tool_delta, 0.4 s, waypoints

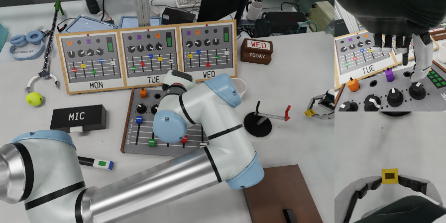R 638 721 365, -49 87 -10, -21 0 98, 24, tips 26 108 204, 29 146 205, 11 102 144, -14 105 142, -31 108 141. L 60 650 384, -1 100 0, 6 0 100, 46, tips -31 93 213, -34 151 215, -14 98 148, 10 103 143, 26 109 141. Camera 779, 0 89 46, 100 0 0

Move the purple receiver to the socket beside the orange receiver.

R500500500500500500487t500499501 L551572523499500500507t500501500i500499500l500500500
